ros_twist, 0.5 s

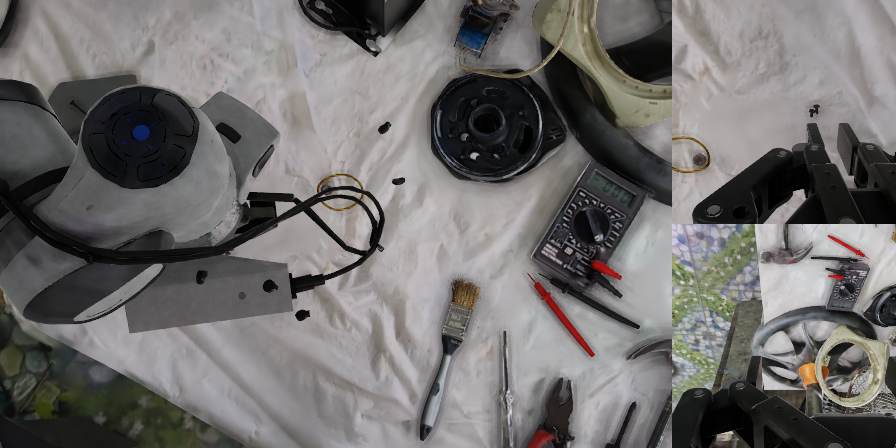R 345 -333 386, 44 0 -90, -1 100 0, 88. L 335 132 57, 1 -1 -100, -57 82 -1, 18. Camera 250 -46 886, 18 9 -98, 46 -89 0

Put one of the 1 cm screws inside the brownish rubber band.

right_twist: {linear: {x: 0.000, y: 0.000, z: 0.000}, angular: {x: 0.00, y: 0.00, z: 0.00}}
right_gripper: {position: 0.088}
left_twist: {linear: {x: -0.002, y: 0.001, z: -0.001}, angular: {x: 0.00, y: 0.00, z: 0.00}}
left_gripper: {position: 0.018}
